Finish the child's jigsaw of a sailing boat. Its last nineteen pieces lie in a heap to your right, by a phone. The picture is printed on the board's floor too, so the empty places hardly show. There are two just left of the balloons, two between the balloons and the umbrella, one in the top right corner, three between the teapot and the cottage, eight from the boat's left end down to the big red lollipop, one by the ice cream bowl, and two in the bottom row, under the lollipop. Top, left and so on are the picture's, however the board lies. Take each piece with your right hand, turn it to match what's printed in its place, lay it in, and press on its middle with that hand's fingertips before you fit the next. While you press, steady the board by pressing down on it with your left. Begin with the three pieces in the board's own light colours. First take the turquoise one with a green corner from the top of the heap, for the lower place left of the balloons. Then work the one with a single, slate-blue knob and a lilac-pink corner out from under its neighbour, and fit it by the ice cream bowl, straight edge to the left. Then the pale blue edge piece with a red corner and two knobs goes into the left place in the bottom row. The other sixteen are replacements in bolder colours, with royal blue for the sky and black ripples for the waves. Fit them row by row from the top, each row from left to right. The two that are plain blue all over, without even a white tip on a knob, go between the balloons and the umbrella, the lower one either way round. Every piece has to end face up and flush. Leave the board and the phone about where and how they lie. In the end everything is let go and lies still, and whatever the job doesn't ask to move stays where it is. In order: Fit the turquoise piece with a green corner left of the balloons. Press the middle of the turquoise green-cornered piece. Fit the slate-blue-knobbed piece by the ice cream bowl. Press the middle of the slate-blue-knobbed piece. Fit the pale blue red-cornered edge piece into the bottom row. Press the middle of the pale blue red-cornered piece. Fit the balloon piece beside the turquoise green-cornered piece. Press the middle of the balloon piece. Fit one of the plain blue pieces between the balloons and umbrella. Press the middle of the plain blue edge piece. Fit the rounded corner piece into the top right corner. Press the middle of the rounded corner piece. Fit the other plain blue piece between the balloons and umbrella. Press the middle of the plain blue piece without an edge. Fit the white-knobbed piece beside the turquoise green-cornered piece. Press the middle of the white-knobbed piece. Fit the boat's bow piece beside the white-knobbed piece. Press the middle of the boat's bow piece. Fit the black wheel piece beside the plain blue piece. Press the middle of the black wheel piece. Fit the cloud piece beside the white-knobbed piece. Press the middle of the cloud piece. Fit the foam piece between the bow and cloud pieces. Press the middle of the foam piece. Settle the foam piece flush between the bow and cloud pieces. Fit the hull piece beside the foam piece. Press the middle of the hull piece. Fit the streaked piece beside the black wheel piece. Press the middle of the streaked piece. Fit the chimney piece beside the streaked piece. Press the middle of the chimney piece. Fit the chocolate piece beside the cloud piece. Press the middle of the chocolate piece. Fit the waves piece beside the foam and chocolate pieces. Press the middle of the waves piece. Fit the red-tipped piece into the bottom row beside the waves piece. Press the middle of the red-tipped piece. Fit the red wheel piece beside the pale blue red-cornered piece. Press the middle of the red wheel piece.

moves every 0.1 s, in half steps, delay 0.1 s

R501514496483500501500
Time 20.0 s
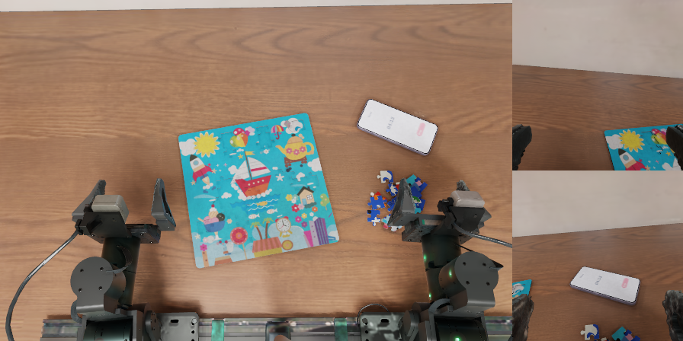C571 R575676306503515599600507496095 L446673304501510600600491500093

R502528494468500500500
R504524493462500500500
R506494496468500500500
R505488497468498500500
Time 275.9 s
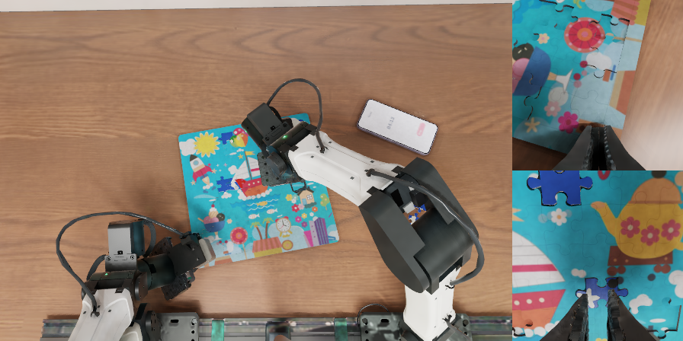C571 R514716324499598520598497519023 L472719277559575528544499410000

R573448484506460502500 L489522477489498509500
R577456479506460502500 L489522477489498509500
R554464484505466504500 L489522477489498509500
R553466486505466504500 L489522477489498509500
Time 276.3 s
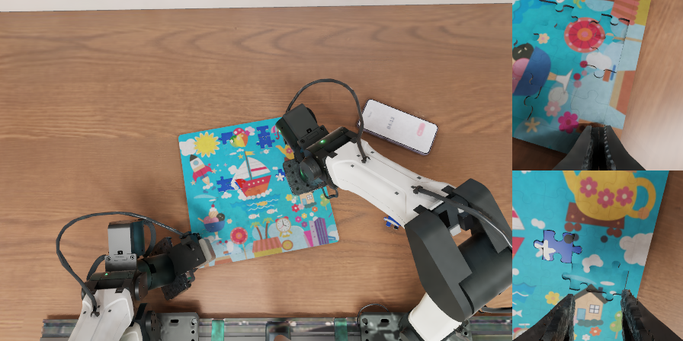C571 R526711319497598518594497535033 L472719277559575528544499410000

R558470483505464504500 L489522477489498509500
R573472478506462502500 L489522477489498509500
R556472485508466503500 L489522477489498509500
R554476482508464503500 L489522477489498509500
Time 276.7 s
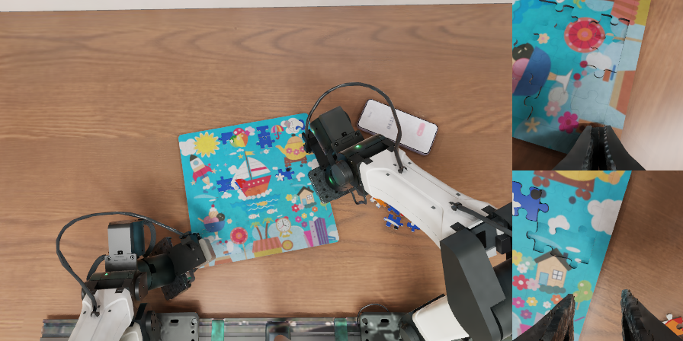C571 R537710316494598517588497547033 L472719277559575528544499410000

R563482477506464502500 L489522477489498509500
R575482472506462502500 L489522477489498509500
R555482480506466502500 L489522477489498509500
R554486478506462502500 L489522477489498509500
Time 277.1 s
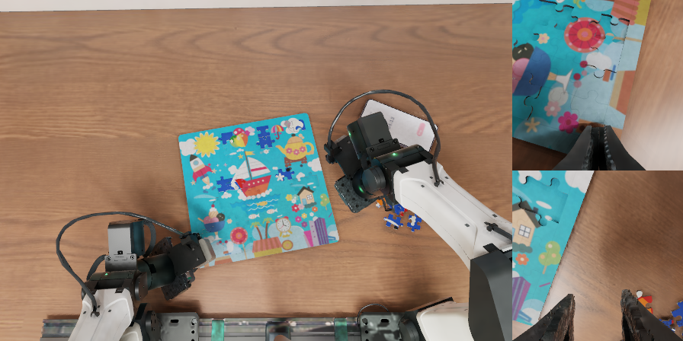C571 R548709312492598516582497558033 L472719277559575528544499410000

R559490473506462502500 L489522477489498509500
R574492468504460501500 L489522477489498509500
R554490478506464502500 L489522477489498509500
R551494479506460500500 L489522477489498509500
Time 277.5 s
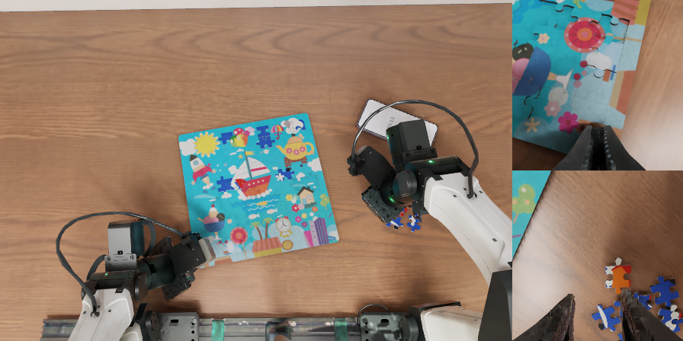C571 R560709307491599514573498568033 L472719277559575528544499410000

R557500475506458500500 L489522477489498509500
R570502468506458500500 L489522477489498509500
R551500475508462503500 L489522477489498509500
R545504479508460501500 L489522477489498509500
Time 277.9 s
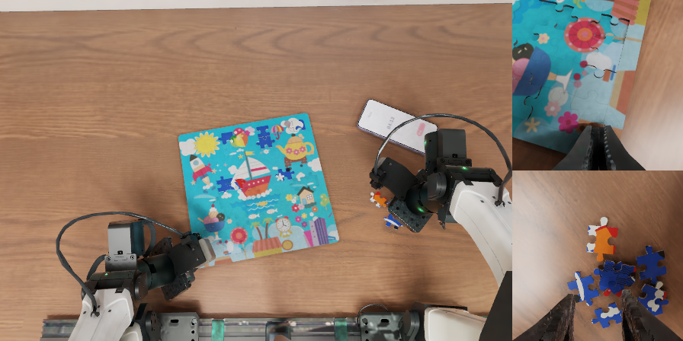C571 R571711304489599512564498577033 L472719277559575528544499410000

R542508482508460501500 L489522477489498509500
R542510480506462500500 L489522477489498509500
R535512482506464502500 L489522477489498509500
R521510488506470502500 L489522477489498509500
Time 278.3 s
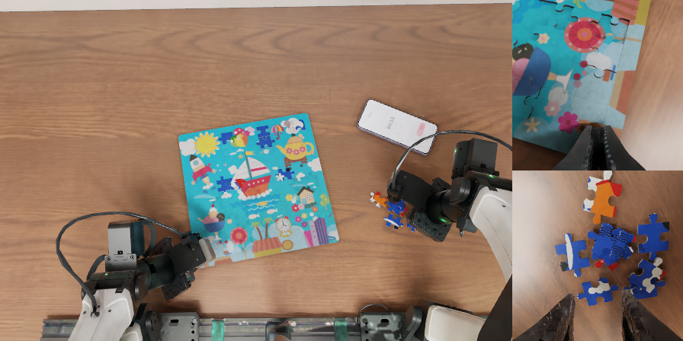C571 R579713300488599511552497585033 L472719277559575528544499410000

R514512490506470502500 L489522477489498509500
R512512496506468502500 L489522477489498509500
R512514496506470502500 L489522477489498509500
R510512495506472502500 L489522477489498509500
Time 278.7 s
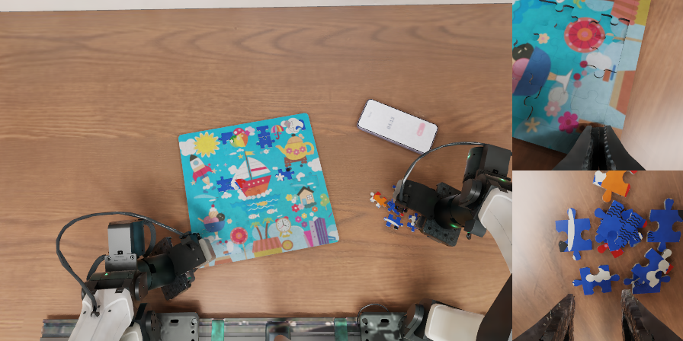C571 R582715298486599510541496591033 L472719277559575528544499410000

R506508496506476502500 L489522477489498509500
R501510498504484501500 L489522477489498509500
R498512499504490501500 L489522477489498509500
R498512499503494503500 L489522477489498509500
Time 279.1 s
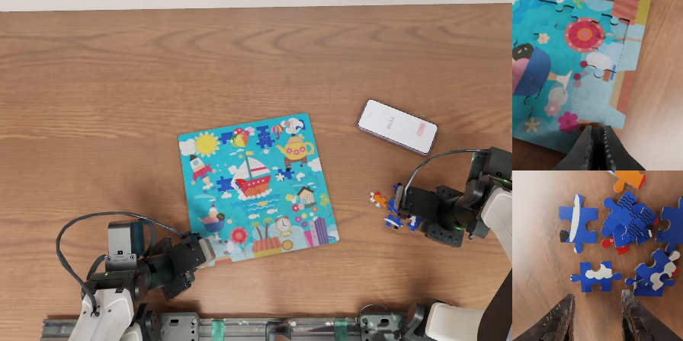C571 R583717298486599510532495595033 L472719277559575528544499410000

R496510499503496503500 L489522477489498509500
R498504499 L489522477489498509500
L489522477489498509500
L490522478489498509500
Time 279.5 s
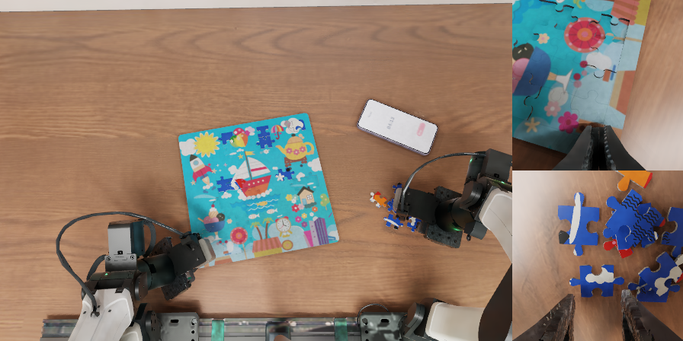C571 R583719298486599510531495595033 L472719277559575528544499410000

L489522477489498509500
L489522477489498509500
L489522477489498509500
L489522477489498509500
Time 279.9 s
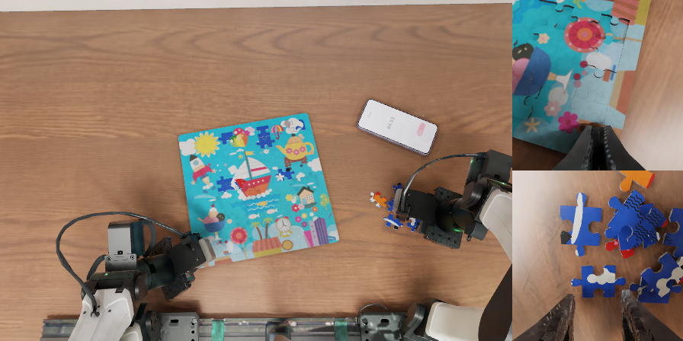C571 R583719298485598510530495595033 L472719277559575528544499410000

L489522477489498509500
L489522477489498509500
L489522477489498509500
L489522477489498509500
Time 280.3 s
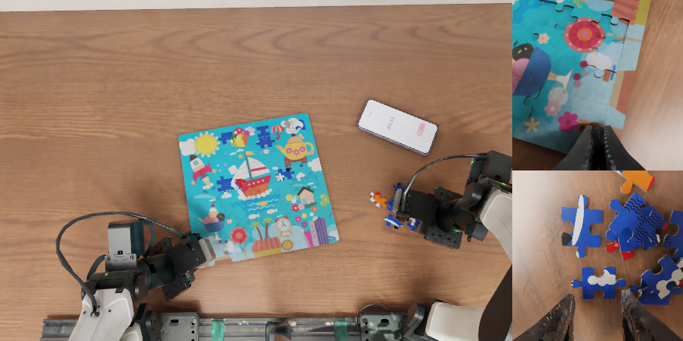C571 R583719298484598510530495595033 L472719277559575528544499410000

L489522477489498509500
L489522477489498509500
R502504501 L489522477489498509500
R504510499 L489522477489498509500
R503512497 L490522478489498509500
R502514494 L489522477489498509500
R499518496 L488522479489498509500
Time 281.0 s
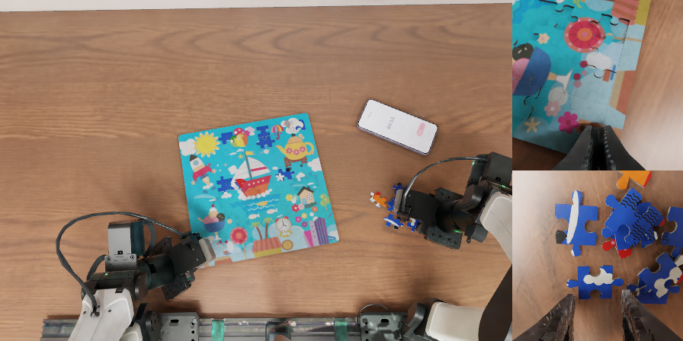C571 R584720298485598512530493595033 L472719277559575528544499410000

R499516496 L488522479489498509500
R498514493493500502500 L489522477489498509500
R498510493493500502500 L489522477489498509500
R498508493 L489522477489498509500
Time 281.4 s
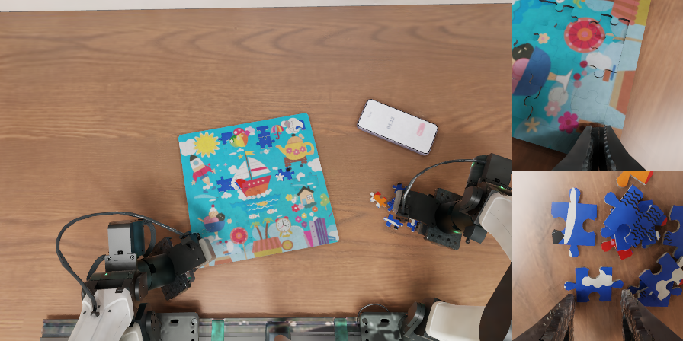C571 R584721298485598513530492595033 L472719277559575528544499410000

R497508495 L489522477489498509500
R497508495 L489522477489498509500
R499506496 L489522477489498509500
L490522478489498509500
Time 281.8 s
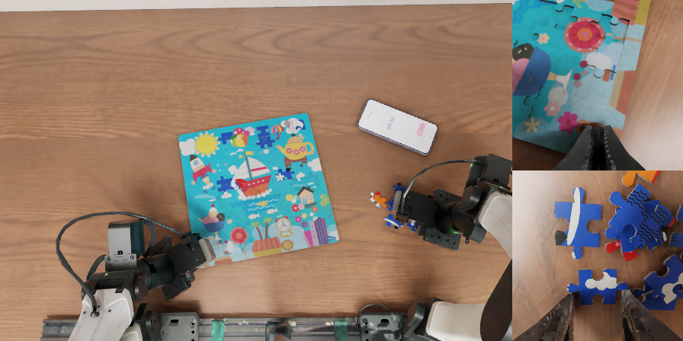C571 R584721298484598511530494595033 L472719277559575528544499410000

L489522477489498509500
L489522477489498509500
L488522479489498509500
L489522477489498509500
L489522477489498509500
R502500501500500500488 L489522477489498509500
R502500501500500500488 L489522477489498509500
R501500503500500500493 L489522477489498509500
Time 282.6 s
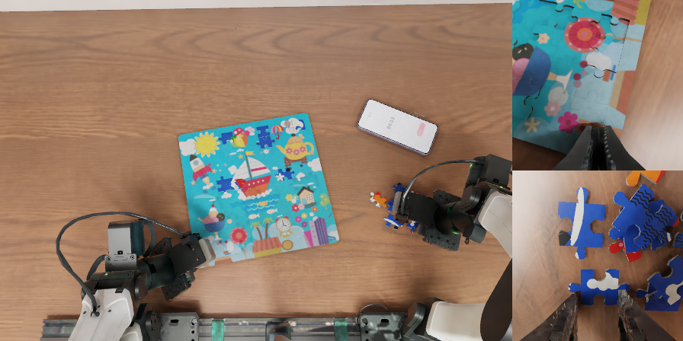C571 R583722297484598510530495595026 L472719277559575528544499410000

L489522477489498509500
L489522477489498509500
L489522477489498509500
R504492508505500497506 L489522477489498509500
R506482515510500495500 L489522477489498509500
R508468521517500493500 L489522477489498509500
R511456529524500491500 L489522477489498509500
R510460527521500492500 L489522477489498509500
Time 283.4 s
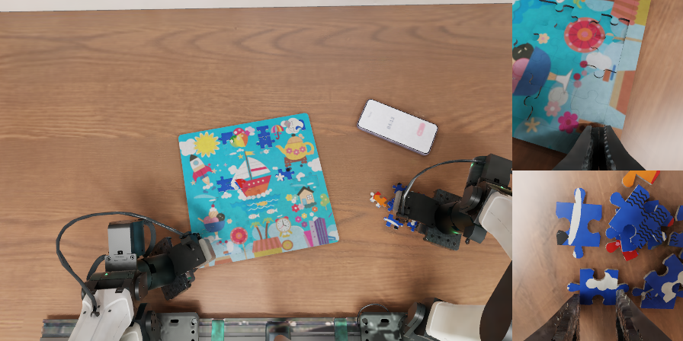C571 R584720298485598513530492595025 L472719277559575528544499410000

R507474517515500494500 L489522477489498509500
R504484512509500497500 L489522477489498509500
R505484510508500496500 L489522477489498509500
R505484510508500496500 L489522477489498509500
R505484510508500496500 L489522477489498509500
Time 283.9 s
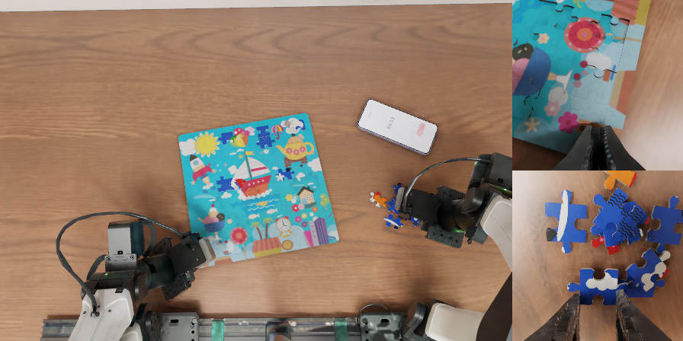C571 R584718300487598517530487595025 L472719277559575528544499410000

R503488509507500498500 L489522477489498509500
R502492507 L489522477489498509500
R501496504 L489522477489498509500
R501496503 L489522477489498509500
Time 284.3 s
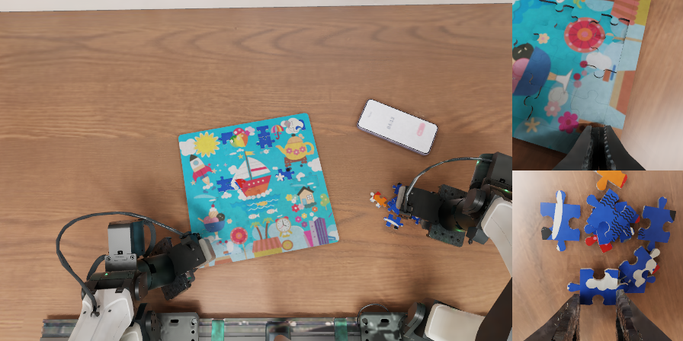C571 R585716300488597520530485594025 L472719277559575528544499410000

L489522477489498509500
L489522477489498509500
L490522478489498509500
L489522477489498509500
R473492504500512500500 L489522477489498509500
R450482504497524501500 L489522477489498509500
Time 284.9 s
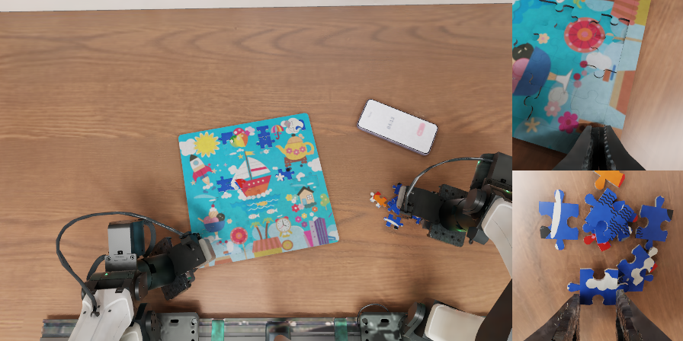C571 R585716301488597520530484594025 L472719277559575528544499410000

R427480503495530503500 L489522477489498509500
R419488496491536503500 L489522477489498509500
R418494492489538503500 L489522477489498509500
R442498491491536501500 L489522477489498509500
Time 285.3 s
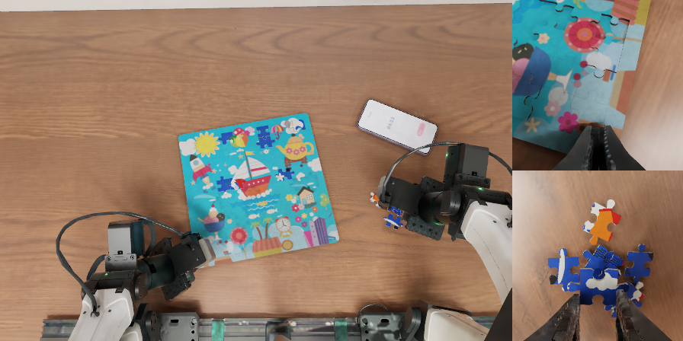C571 R573712304489597523536482592025 L472719277559575528544499410000

R446498492491538501500 L489522477489498509500
R439498494492536499500 L489522477489498509500
R425496498492536499500 L489522477489498509500
R444494503494534498500 L489522477489498509500
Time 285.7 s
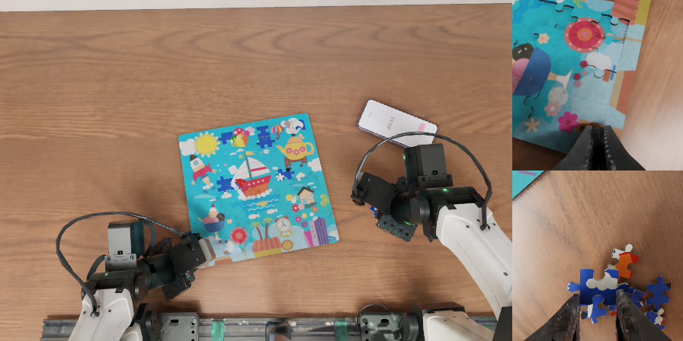C571 R561711302490597521546486587025 L472719277559575528544499410000

R444494509496536499500 L489522477489498509500
R439498507494536498500 L489522477489498509500
R424498506494536498500 L489522477489498509500
R443500506494532498500 L489522477489498509500
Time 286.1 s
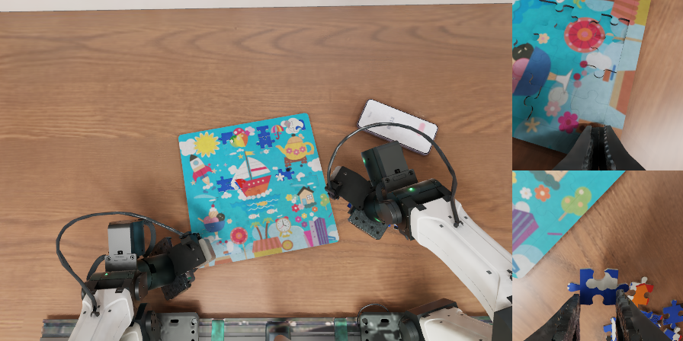C571 R549710303491597521556488582025 L472719277559575528544499410000

R442502508496534499500 L489522477489498509500
R436502508497534497500 L489522477489498509500
R422502508497534497500 L489522477489498509500
R442502508497530497500 L489522477489498509500
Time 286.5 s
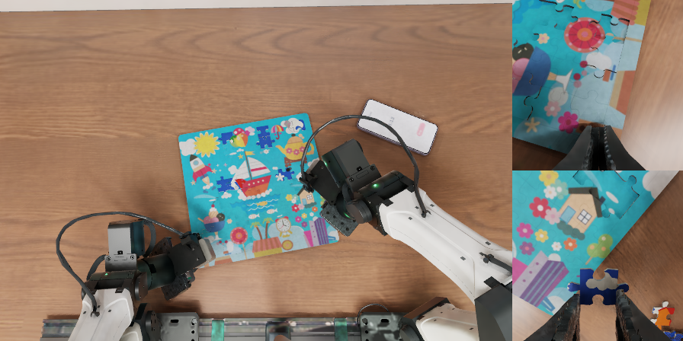C571 R537709304492598520565490576025 L472719277559575528544499410000

R442504508499532497500 L489522477489498509500
R436504508499532497500 L489522477489498509500
R420506507499532497500 L489522477489498509500
R441506506499528496500 L489522477489498509500
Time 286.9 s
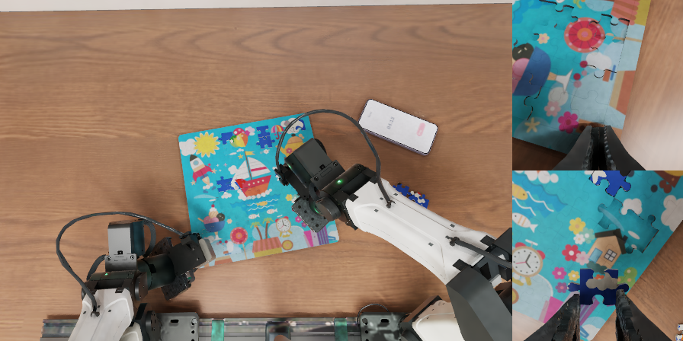C571 R525709305493598520573491568025 L472719277559575528544499410000

R441508508499530496500 L489522477489498509500
R434508510499530496500 L489522477489498509500
R419510509501530498500 L489522477489498509500
R439510507501526498500 L489522477489498509500
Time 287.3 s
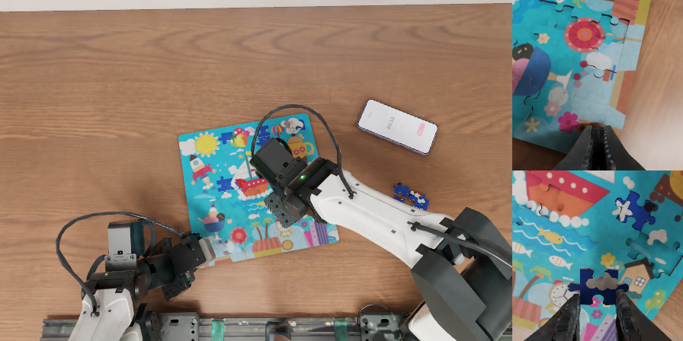C571 R514709306495598519580493560025 L472719277559575528544499410000

R439512505501528496500 L489522477489498509500
R432516507501528496500 L489522477489498509500
R418518506501530496500 L489522477489498509500
R440518503501526496500 L489522477489498509500
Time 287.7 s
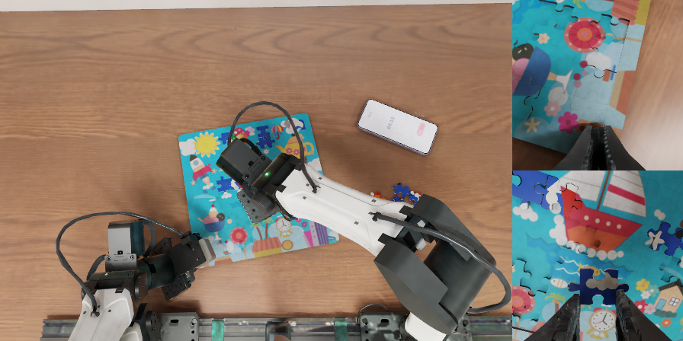C571 R502710307496598519586494551025 L472719277559575528544499410000

R444518504503526497500 L489522477489498509500
R448520506503526497500 L489522477489498509500
R444524504501524496500 L489522477489498509500
R453524501502522494500 L489522477489498509500
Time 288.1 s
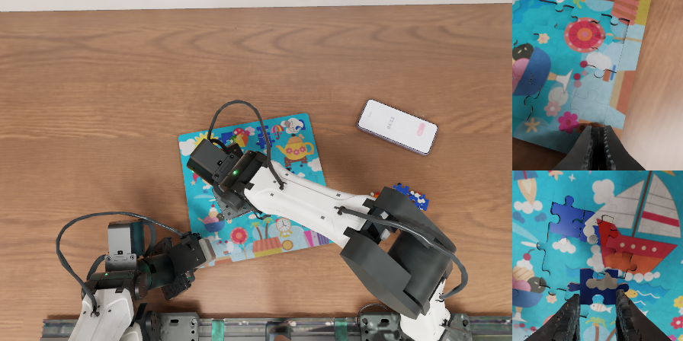C571 R491711308496598519591496541025 L472719277559575528544499410000

R468520502502518494500 L489522477489498509500
R476520503504520495500 L489522477489498509500
R480522502504522495500 L489522477489498509500
R481524500502522494500 L489522477489498509500
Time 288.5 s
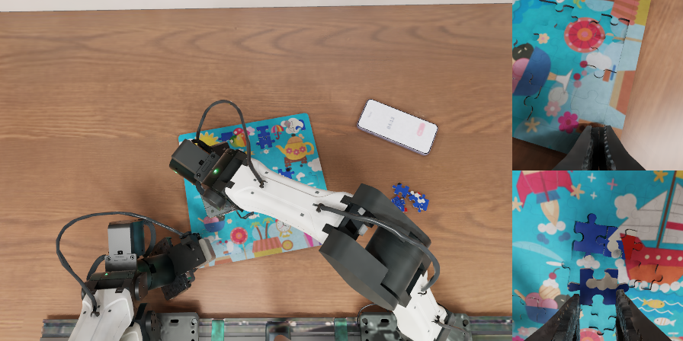C571 R485712309496598519594497533025 L472719277559575528544499410000

R484526497503520492500 L489522477489498509500
R486522497503516492500 L489522477489498509500
R492524497504512493500 L489522477489498509500
R498528499504508493500 L489522477489498509500
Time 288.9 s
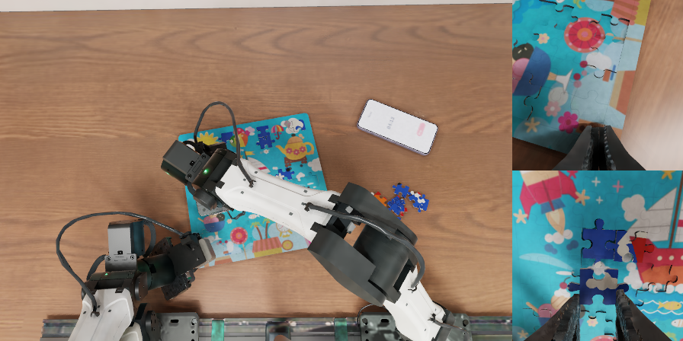C571 R482713309498598518597498525025 L472719277559575528544499410000

R503530497503504492500 L489522477489498509500
R503532497503502492500 L489522477489498509500
R503530497503502491500 L489522477489498509500
R506532494501502490500 L489522477489498509500
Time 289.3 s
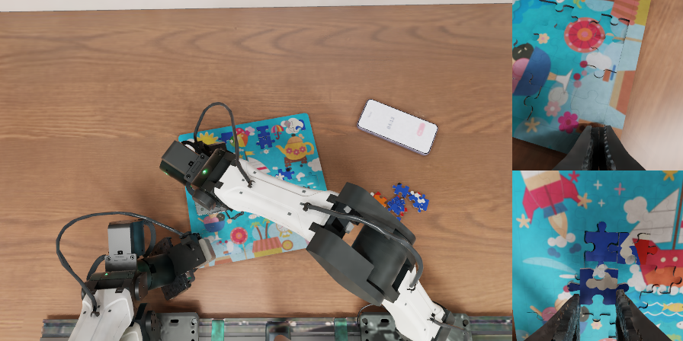C571 R482714309497598519597499524025 L472719277559575528544499410000

R506530494501502490500 L489522477489498509500
R506528494501502490500 L489522477489498509500
R506528494503502491500 L489522477489498509500
R506528494503502491500 L489522477489498509500
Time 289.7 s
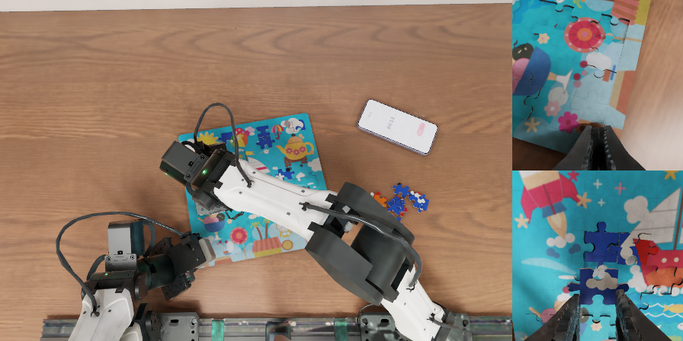C571 R482714309498598519597498524025 L472719277559575528544499410000

R506522496503502492500 L489522477489498509500
R505514497 L489522477489498509500
R504506499 L489522477489498509500
R503504499 L489522477489498509500
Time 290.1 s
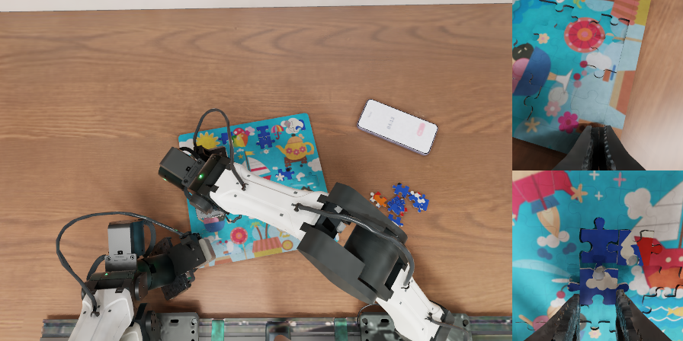C571 R482717309501598520597495523025 L472719277559575528544499410000

R503504499 L489522477489498509500
R503504499 L489522477489498509500
R503504497 L489522477489498509500
R503504497 L489522477489498509500
R503504497 L490522478489498509500
L489522477489498509500
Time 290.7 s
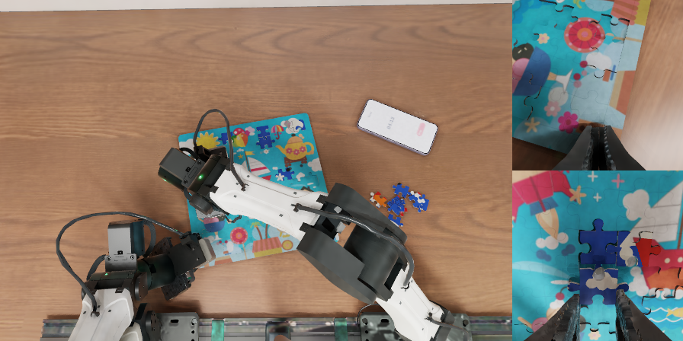C571 R482717309501598521597494522025 L472719277559575528544499410000

L489522477489498509500
L488522479489498509500
L489522477489498509500
R498502499 L489522477489498509500
R499506497 L489522477489498509500
R499510497 L489522477489498509500
R499510496 L489522477489498509500
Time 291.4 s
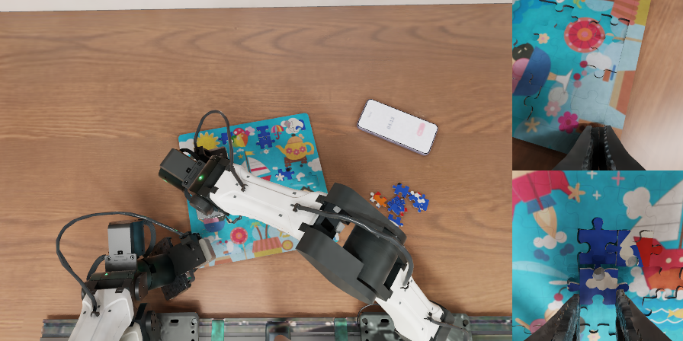C571 R482718309501598520597494523025 L472719277559575528544499410000

R501508498 L489522477489498509500
R501506498 L489522477489498509500
L489522477489498509500
L489522477489498509500
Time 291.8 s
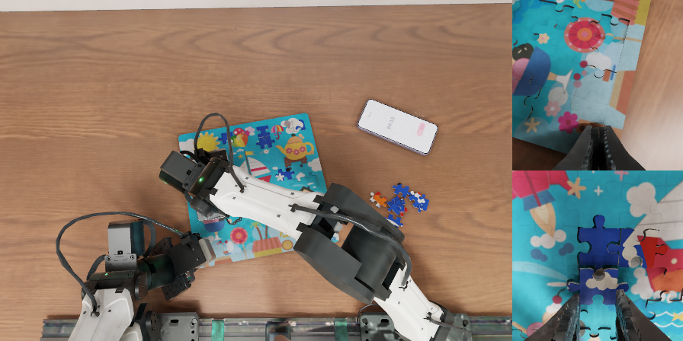C571 R482719308501598520597494523025 L472719277559575528544499410000

L489522477489498509500
L489522477489498509500
L489522477489498509500
L489522477489498509500
L489522477489498509500
L489522477489498509500
L489522477489498509500
L489522477489498509500
L489522477489498509500
L489522477489498509500
L489522477489498509500
L489522477489498509500
R498500499 L489522477489498509500
L489522477489498509500
L489522477489498509500
L489522477489498509500
L489522477489498509500
L489522477489498509500
L489522477489498509500
L489522477489498509500
L489522477489498509500
L489522477489498509500
L489522477489498509500
L489522477489498509500
L489522477489498509500
L489522477489498509500
L489522477489498509500
L489522477489498509500
L489522477489498509500
L489522477489498509500
L489522477489498509500
L489522477489498509500
L490522478489498509500
R500498500 L489522477489498509500
L489522477489498509500
L488522479489498509500
L489522477489498509500
L489522477489498509500
L489522477489498509500
L489522477489498509500
L489522477489498509500
L489522477489498509500
L489522477489498509500
L489522477489498509500
L490522478489498509500
L489522477489498509500
L489522477489498509500
L489522477489498509500
L489522477489498509500
R500498500500500500514 L489522477489498509500
R500498500500500500509 L489522477489498509500
R499492502501500503500 L489522477489498509500
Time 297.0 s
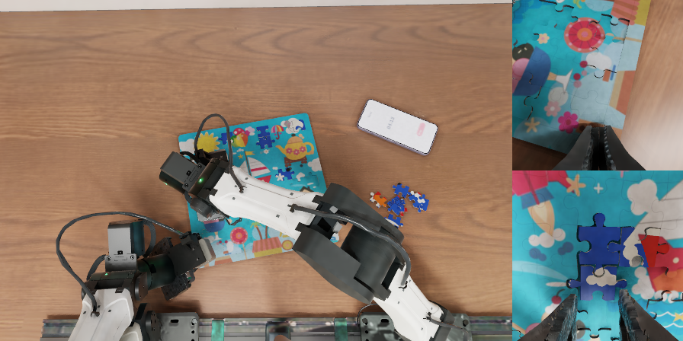C571 R482720308502598520597494523033 L472719277559575528544499410000

R499486504501500504500 L489522477489498509500
R495486509 L489522477489498509500
R493486515 L489522477489498509500
R491486520 L489522477489498509500
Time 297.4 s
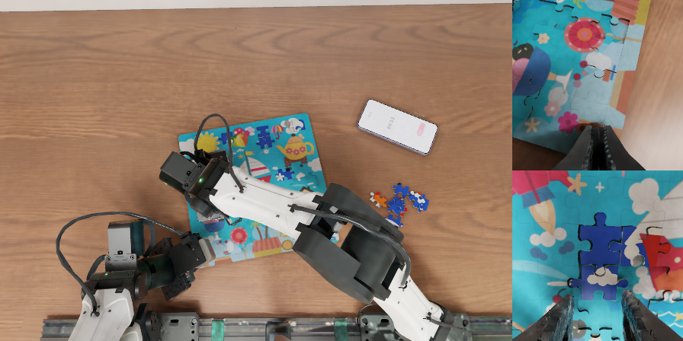C571 R482720308501598520597494523034 L472719277559575528544499410000

R491486522 L489522477489498509500
R491488522 L489522477489498509500
R494494523 L489522477489498509500
R497496522 L489522477489498509500
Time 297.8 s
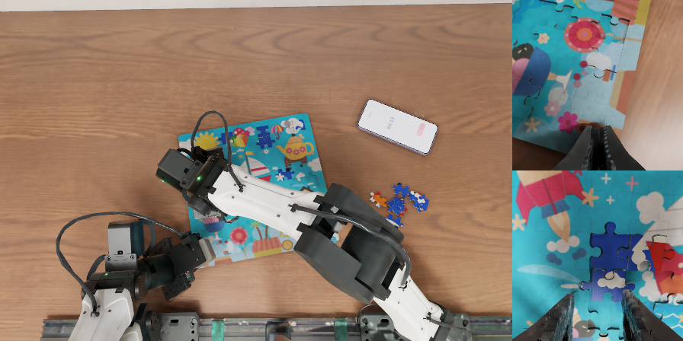C571 R480718309498598521597497523034 L472719277559575528544499410000

R502504520 L489522477489498509500
R506508515 L489522477489498509500
R506508515 L489522477489498509500
R506508515 L489522477489498509500
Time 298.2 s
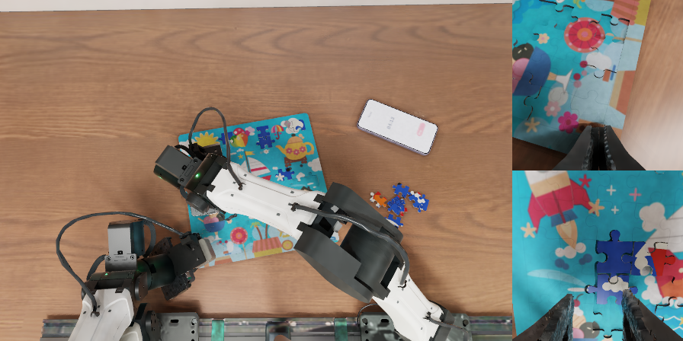C571 R479717310498598521597497523034 L472719277559575528544499410000

R506508515 L489522477489498509500
R505506510 L489522477489498509500
R503502505 L489522477489498509500
L489522477489498509500
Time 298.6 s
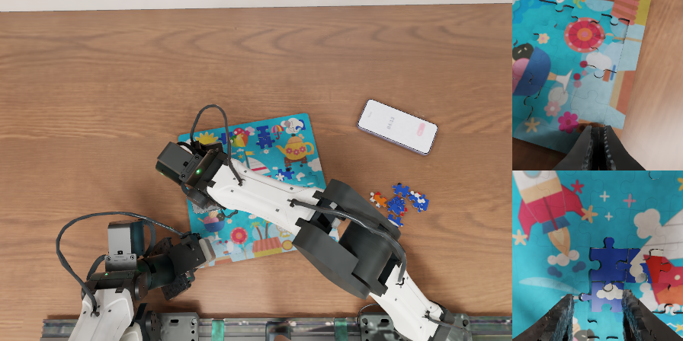C571 R480718312499598521597496523034 L472719277559575528544499410000

L489522477489498509500
L489522477489498509500
L489522477489498509500
L489522477489498509500
L489522477489498509500
R500504500500500500466 L489522477489498509500
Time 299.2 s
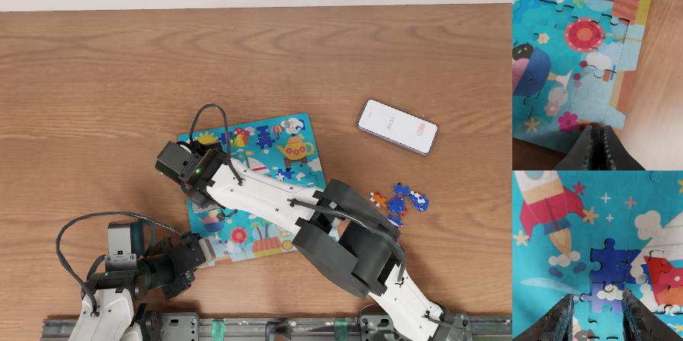C571 R480718312499598521597496523034 L472719277559575528544499410000

R502506501499500497466 L489522477489498509500
R503508499499500497490 L489522477489498509500
R503508499 L489522477489498509500
R503508499 L489522477489498509500
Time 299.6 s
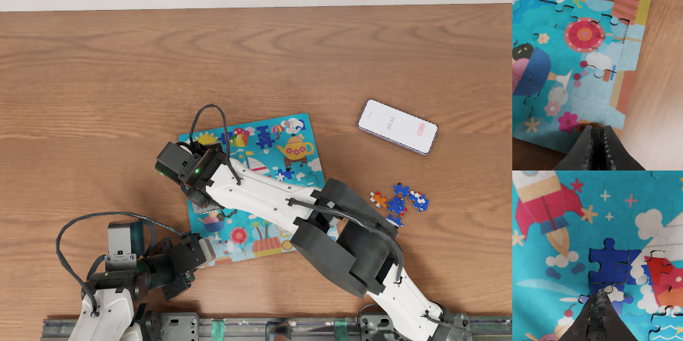C571 R480719312500598520597495523000 L472719277559575528544499410000

R506510496499500497500 L489522477489498509500
R508516494 L489522477489498509500
R508520494497500495500 L489522477489498509500
R511524493496500494500 L489522477489498509500
R511526493496500494500 L489522477489498509500
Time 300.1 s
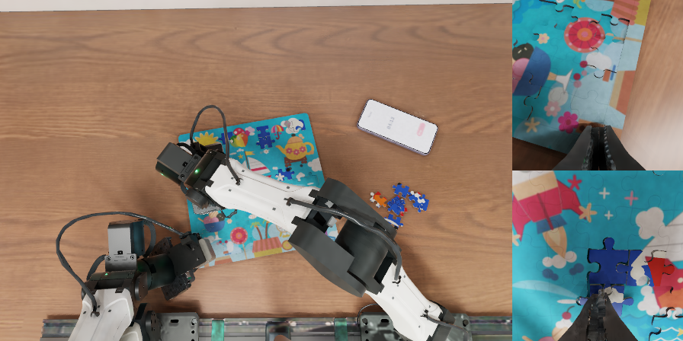C571 R480720311501598519597495523000 L472719277559575528544499410000

R510522495497500495500 L489522477489498509500
R511524493496500494500 L489522477489498509500
R511528493496500492500 L489522477489498509500
R511528493496500494500 L489522477489498509500
R513528494496500494500 L489522477489498509500
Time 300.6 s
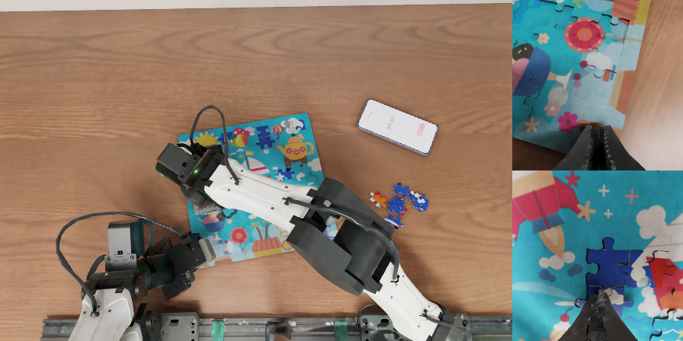C571 R480720311501598519597494523000 L472719277559575528544499410000

R513528494496500494500 L489522477489498509500
R513528494496500494500 L489522477489498509500
R513528494496500494500 L489522477489498509500
R513528494496500494500 L489522477489498509500
R511528493496500494500 L489522477489498509500
R511526491496500494500 L489522477489498509500
R511526493496500494500 L489522477489498509500
R511526493496500494500 L489522477489498509500
R511526493496500494500 L489522477489498509500
R511526493496500494500 L489522477489498509500
R511526493497500495500 L489522477489498509500
R505508497499500497500 L489522477489498509500
R500492500501500503500 L489522477489498509500
R495476503503500505500 L489522477489498509500
R490460505506500508500 L489522477489498509500
R489452507507500511500 L489522477489498509500
R487442508508500513500 L489522477489498509500
R510434508507498511536 L489522477489498509500
R534428507507496511536 L489522477489498509500
R560426503508494509522 L489522477489498509500
R573430503508492509500 L489522477489498509500
